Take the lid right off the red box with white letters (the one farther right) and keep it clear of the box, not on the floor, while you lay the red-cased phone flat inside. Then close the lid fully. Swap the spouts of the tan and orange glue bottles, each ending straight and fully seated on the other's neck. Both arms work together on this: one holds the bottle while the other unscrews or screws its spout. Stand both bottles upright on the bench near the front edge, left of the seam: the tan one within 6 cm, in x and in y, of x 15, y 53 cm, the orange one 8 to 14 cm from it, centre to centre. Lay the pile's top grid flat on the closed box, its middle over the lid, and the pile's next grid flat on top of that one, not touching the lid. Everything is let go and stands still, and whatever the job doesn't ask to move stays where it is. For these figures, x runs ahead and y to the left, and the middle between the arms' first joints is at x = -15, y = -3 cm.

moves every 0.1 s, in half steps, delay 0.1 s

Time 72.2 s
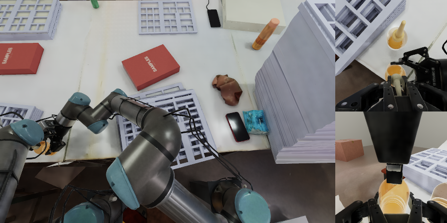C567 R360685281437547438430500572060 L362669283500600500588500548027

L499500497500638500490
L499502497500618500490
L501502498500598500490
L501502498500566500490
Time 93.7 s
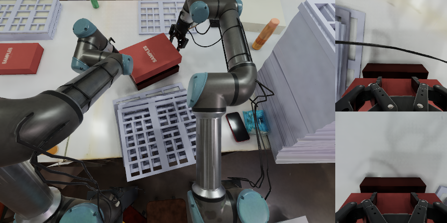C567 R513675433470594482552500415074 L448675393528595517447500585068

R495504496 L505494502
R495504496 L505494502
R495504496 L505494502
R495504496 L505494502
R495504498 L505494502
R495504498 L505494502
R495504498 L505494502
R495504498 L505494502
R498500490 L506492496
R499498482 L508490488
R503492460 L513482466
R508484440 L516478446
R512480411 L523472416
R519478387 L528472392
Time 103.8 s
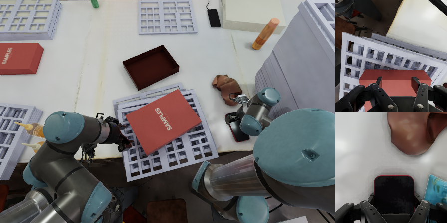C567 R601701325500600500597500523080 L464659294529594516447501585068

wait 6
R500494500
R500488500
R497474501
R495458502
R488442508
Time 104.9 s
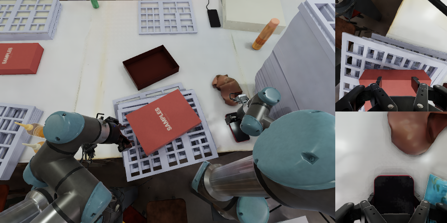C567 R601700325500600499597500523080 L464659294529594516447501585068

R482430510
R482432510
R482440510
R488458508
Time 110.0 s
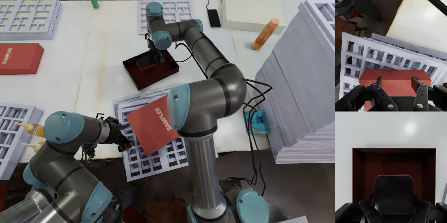C567 R487685417498600501552502415080 L464659294529594516447501585068

hold
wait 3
R502512501
R502526501
R502548501
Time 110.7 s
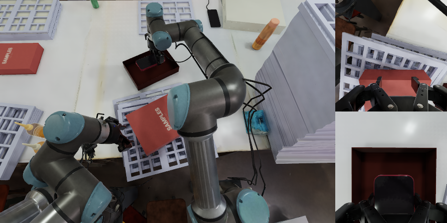C567 R487686418498600501552501415080 L464659294529594516447501585068

R503570499
R503582499
R503590499
R503578499
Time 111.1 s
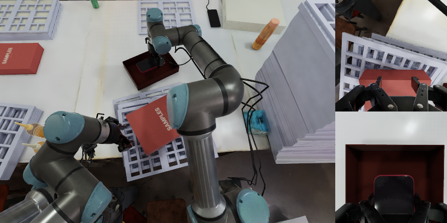C567 R487693418498600501552502415080 L464659294529594516447501585068

R503564499
R503544499
R503526499
R503516499498502499514
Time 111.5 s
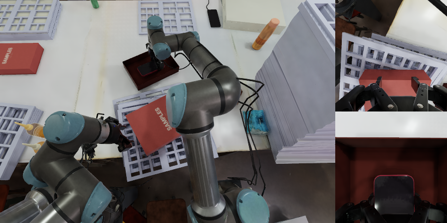C567 R487701418498600501552502415080 L464659294529594516447501585068

R503510499498502499508
R503506499498502499508
R502502501500500500508
R502500501500500500507
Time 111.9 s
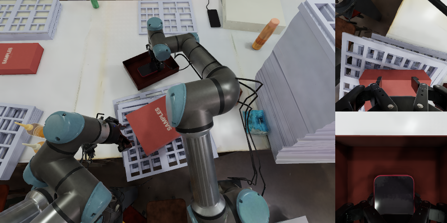C567 R487702418499600500552501415088 L464659294529594516447501585068

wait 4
R498492499
R498484499
R499460497
R500438496
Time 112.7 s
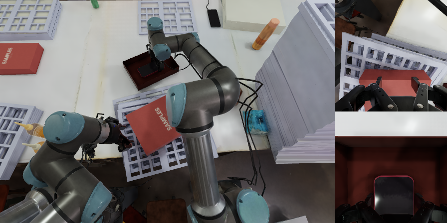C567 R488702417499600500552501415088 L464659294529594516447501585068

R501402487
R504378477
R518364456
R532358435498500504500
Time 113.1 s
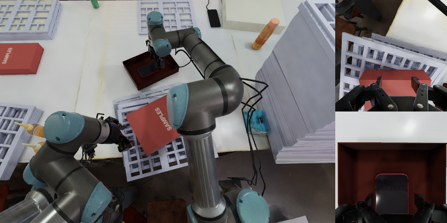C567 R488693416499600500552501415088 L464659294529594516447501585068

R559372404494500508500
R584386380492500514500
R607402358487500518494
R621414342486500520494
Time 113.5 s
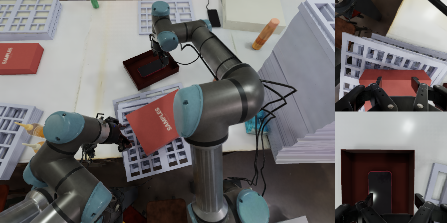C567 R494678406496600498552500415088 L464659294529594516447501585068

R630422335486500522491
R633426330485500524490
R636428329485500524493
R636430327485500524494
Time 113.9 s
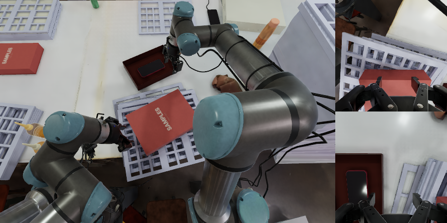C567 R512667385486599491552499415079 L464659294529594516447501585068

R636430327485500524493
R635432326485500524494
R620444330486500522495
R603458334486500520495
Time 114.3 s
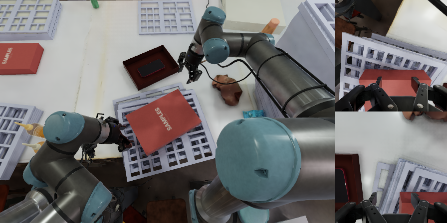C567 R527660367478596485552499415074 L464659294529594516447501585068

R568486346491500516500
R541508358493500510500
R518520385498500505500
R506524410
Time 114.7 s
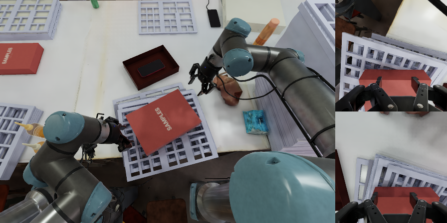C567 R537658346471594480552498415071 L464659294529594516447501585068

R500518443
R498510466
R498504481
R499500493
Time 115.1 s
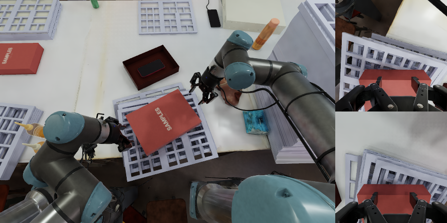C567 R537660339471594480553498415071 L464659294529594516447501585068

R499498497
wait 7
R498512499 L502510501
R498522499 L502520501
R497546497 L504546502
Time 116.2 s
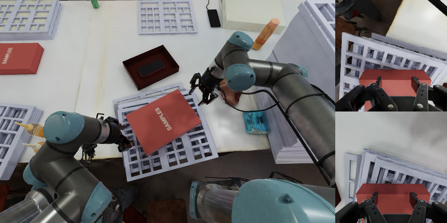C567 R537660339471594481552499415071 L464659294529594516447501585068

R494568495 L505568502
R492582494 L508580502
R492588494 L508586502
R490580493 L508580502
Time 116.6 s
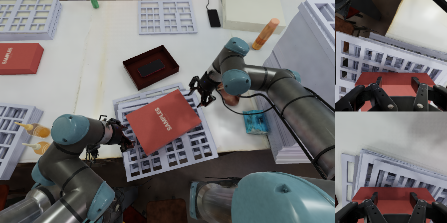C567 R537667339471594481552499415071 L465665294529594516447501585068

R491570491 L508572502
R487552490 L511552505
R483534488 L515534507
R480520486 L517520510
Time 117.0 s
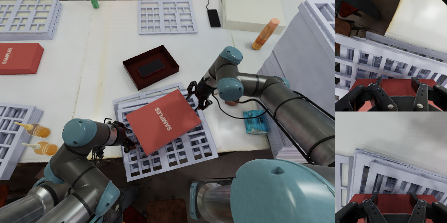C567 R535675338471594481552499415071 L466674295529594516447501585068

R480512486 L517512510
R483508488 L514506508
R488504492 L510504507
R494502495 L506500505
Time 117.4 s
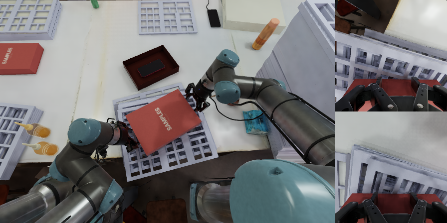C567 R534677336471594481552499415071 L468676295529594516447502585068

R495502496 L505498504
R495502496 L505496502
R495502496 L505496502
R495502496 L505496502
R496502494 L505496502
R496502494 L505496502
R496502494 L505496504
R496502494 L505496504
R496502494 L505496504
R496502494 L505496504
R495496496 L505488504
R495490496 L505482502
R494478504 L503470512
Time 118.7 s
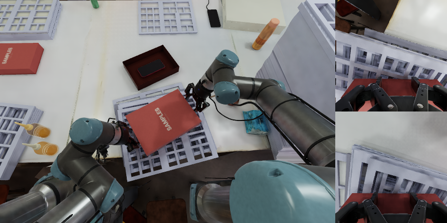C567 R533677336471594481552499415071 L468676296528595516447502585068

R492468514 L500460520
R484470554 L491464562
R475474592 L483468600
R468484633 L474478642
